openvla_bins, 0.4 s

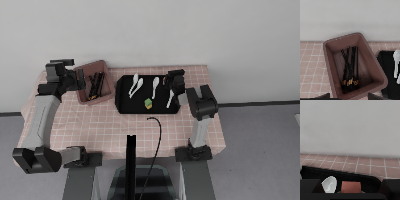R 113 -127 1117, -27 -65 71, 96 -16 23, 32. L -373 -77 872, -2 -35 94, 100 -4 1, 73. Camera 979, 0 -48 -88

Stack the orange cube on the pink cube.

128 128 128 127 128 127 204 128 128 128 128 128 128 254
